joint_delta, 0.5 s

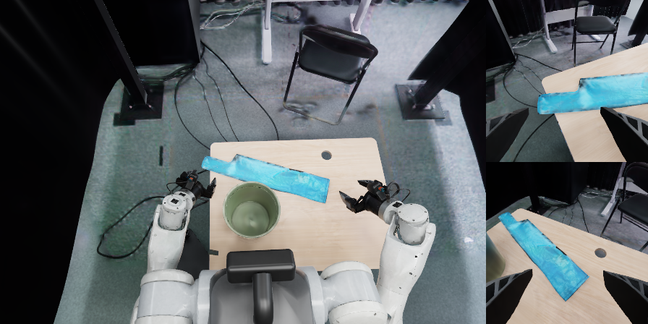R joints -114 -66 133 -115 -3 37 72, 338 -364 276, 65 40 -64, 50 -87 -3, 80. L joints 102 -69 -87 -108 -5 37 -21, 441 175 177, 72 -34 -60, -44 -90 -1, 80. Camera 21 32 1316, 39 -1 -92, -3 -100 0

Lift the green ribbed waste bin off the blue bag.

R459560377489522476494472 L437668574554504408288472
